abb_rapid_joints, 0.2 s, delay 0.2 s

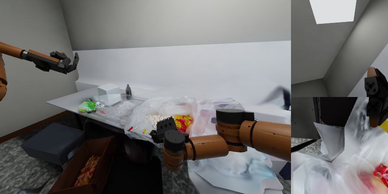R joints -18 93 11 -74 -18 102 65, 646 -134 21, 5 -22 -98, -79 59 -17, 50, tips -95 -74 149, -104 -126 153, -78 -141 150, -37 -90 43, -19 -109 34. L joints -62 41 -166 -5 -133 -121 31, 783 515 582, 79 -12 60, -9 -99 -8, 61, tips -96 72 151, -110 134 153, -87 153 151, -37 91 42, -19 109 34. Torso joints 316. Base. Camera 84 -3 570, 93 2 -38, 2 -100 0
T_ROB_R: MoveAbsJ [-18.1,93.0,11.1,-73.7,-17.7,101.6,65.5], vmax, fine, tool0;
T_ROB_R: g_MoveTo 49.9;
T_ROB_R: Set_thumb [-95.0,-73.5,149.2];
T_ROB_R: Set_index [-104.4,-126.0,152.9];
T_ROB_R: Set_middle [-78.1,-140.9,149.9];
T_ROB_R: Set_ring [-37.2,-90.2,42.5];
T_ROB_R: Set_little [-19.1,-109.1,34.2];
T_ROB_L: MoveAbsJ [-62.2,41.3,-165.6,-4.8,-133.0,-120.8,31.5], vmax, fine, tool0;
T_ROB_L: g_MoveTo 61.2;
T_ROB_L: Set_thumb [-96.0,71.6,151.2];
T_ROB_L: Set_index [-110.5,134.3,153.0];
T_ROB_L: Set_middle [-86.7,153.5,151.2];
T_ROB_L: Set_ring [-37.2,90.6,41.8];
T_ROB_L: Set_little [-19.0,109.3,33.7];
Set_torso [315.7];
Set_base [0.0,0.0,0.0];

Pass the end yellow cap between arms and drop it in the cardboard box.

T_ROB_R: MoveAbsJ [-17.5,92.4,11.8,-75.1,-17.2,102.3,64.3], vmax, fine, tool0;
T_ROB_R: g_MoveTo 25.3;
T_ROB_R: Set_thumb [-92.5,-76.6,145.9];
T_ROB_R: Set_index [-106.5,-123.9,140.8];
T_ROB_R: Set_middle [-60.7,-114.7,140.2];
T_ROB_R: Set_ring [-37.6,-90.6,42.1];
T_ROB_R: Set_little [-19.1,-109.2,34.5];
T_ROB_L: g_MoveTo 60.3;
T_ROB_L: Set_thumb [-95.9,70.7,152.0];
T_ROB_L: Set_index [-109.8,133.4,153.0];
T_ROB_L: Set_ring [-37.3,90.7,41.8];
T_ROB_L: Set_little [-18.9,109.4,34.0];
Set_base [0.0,0.1,0.0];
